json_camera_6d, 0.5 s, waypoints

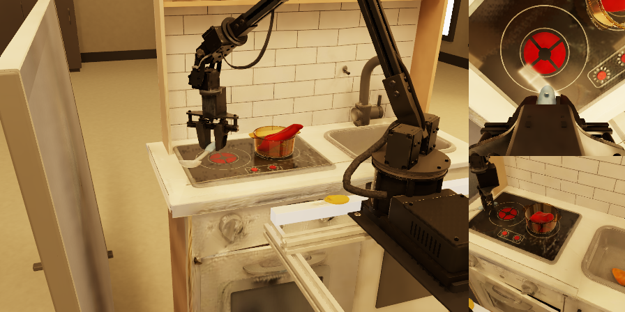R -39 -25 858, 3 93 36, 92 12 -36, 19. Camera 442, 1 -92 -40
{"arm": {"position": [-0.039, -0.025, 0.858], "rotation": [0.380, -0.346, 0.858, 0.924, 0.115, -0.364], "gripper": 0.019}}

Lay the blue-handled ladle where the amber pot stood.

{"arm": {"position": [0.004, 0.012, 0.869], "rotation": [0.707, -0.235, 0.667, 0.707, 0.269, -0.654], "gripper": 0.005}}
